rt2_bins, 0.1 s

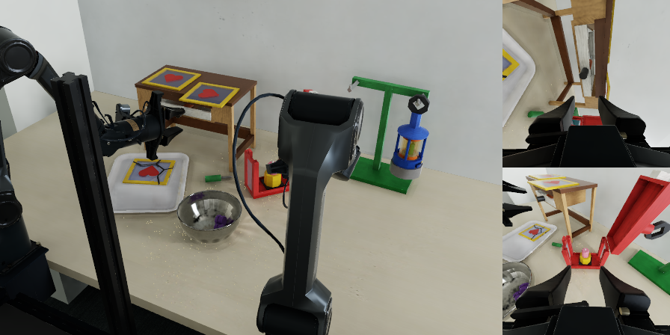R 407 -130 135, 58 62 -53, 73 -69 -1, 49. L 412 171 165, 96 -21 -20, 18 -10 98, 41. Camera -442 -448 706, 75 37 -54, 44 -90 0

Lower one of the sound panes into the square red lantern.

0 128 128 128 128 128 128 127 128 130 128 127 127 130 151
